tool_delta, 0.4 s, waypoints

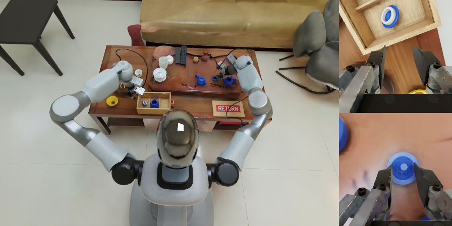R 348 1109 888, -33 87 36, 73 0 68, 26. L -213 1054 675, 6 99 10, -42 12 -90, 34. Camera 1176, 1 88 47, 100 -1 0

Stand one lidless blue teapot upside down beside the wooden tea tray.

R504500457501496490504 L500500500
